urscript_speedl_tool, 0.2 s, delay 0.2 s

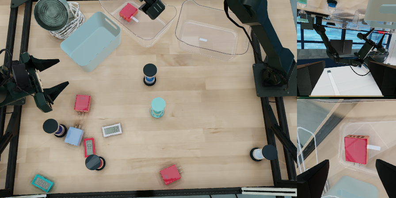R -46 803 590, -35 90 25, 69 43 -58, 61. L -257 736 289, 90 6 43, -44 11 89, 80. Camera 909, 1 96 27, 100 -1 0

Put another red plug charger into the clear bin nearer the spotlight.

speedl(in_tool([0.006, -0.012, -0.058, 0.00, 0.00, 0.00]), a=5) # right
rq_move(57) # right
speedl(in_tool([0.000, 0.000, 0.000, 0.00, 0.00, 0.00]), a=5) # left
rq_move(0) # left
